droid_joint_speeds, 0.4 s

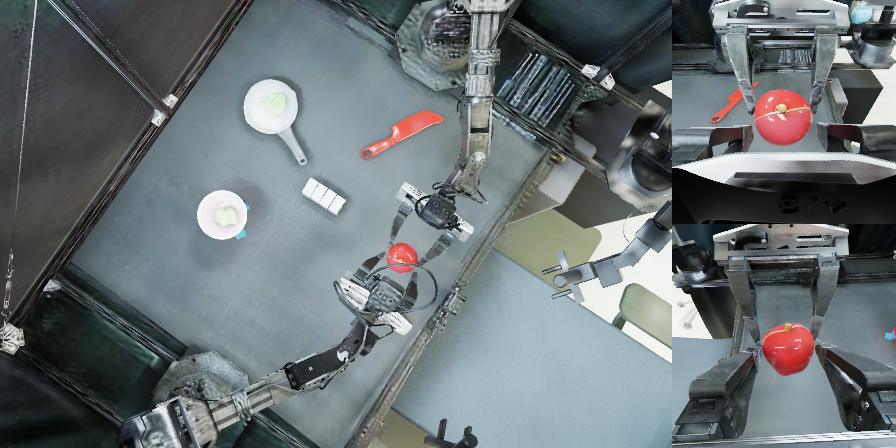R joints 34 -3 32 -94 32 110, -171 -14 213, 1 92 -40, 100 -1 -1, 55. L joints -33 -3 29 80 29 -95, -172 16 205, -2 -88 -48, -100 2 0, 60. Camera -99 117 1417, 5 -9 -99, -83 -55 0

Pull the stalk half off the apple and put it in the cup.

[0.00, 0.00, 0.00, 0.00, 0.00, 0.00, 0.76, 0.01, 0.02, -0.01, 0.02, -0.01, -0.02, 0.01]
